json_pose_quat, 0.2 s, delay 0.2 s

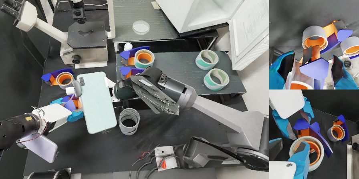R 227 100 194, 25 64 -72, 92 7 38, 44. L 251 175 129, 49 -25 -84, 59 80 11, 57. Camera -3 5 714, 45 -14 -88, -18 -98 7
{"right": {"position": [0.227, 0.100, 0.194], "rotation": [0.114, -0.583, -0.723, -0.353], "gripper": 0.044}, "left": {"position": [0.251, 0.175, 0.129], "rotation": [0.284, 0.312, 0.906, -0.039], "gripper": 0.057}}

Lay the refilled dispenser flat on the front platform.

{"right": {"position": [0.238, 0.096, 0.157], "rotation": [0.114, -0.605, -0.723, -0.313], "gripper": 0.043}, "left": {"gripper": 0.024}}
